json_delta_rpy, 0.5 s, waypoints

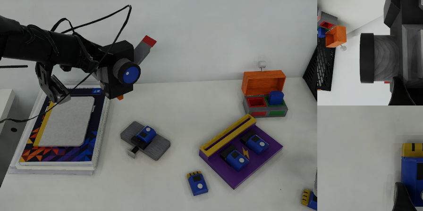R 231 -299 18, 16 21 -96, 88 -48 4, 33. L 467 158 237, 51 -65 -57, 76 64 -6, 38. Camera 6 29 581, 67 3 -74, 0 -100 -4

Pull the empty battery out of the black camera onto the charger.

{"right": {"position": {"x": -5.8, "y": 3.5, "z": -2.1}, "rotation": {"roll": 0.6, "pitch": 1.5, "yaw": 0.5}, "grip": 0.22}, "left": {"position": {"x": 0.0, "y": -0.1, "z": 0.1}, "grip": 0.22}}
